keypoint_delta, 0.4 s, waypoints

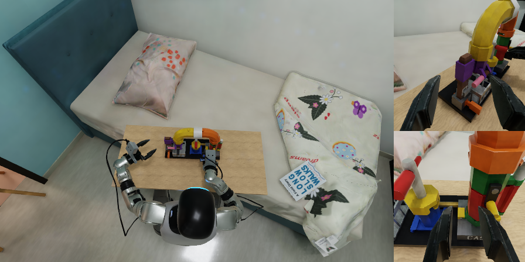R 82 1028 450, 0 26 96, 100 1 0, 31. L -208 962 447, 78 0 62, 62 0 -78, 60. Camera 1226, 2 87 48, 100 -2 0

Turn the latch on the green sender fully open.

R478466484501502501510500500 L500500500497500504503500497
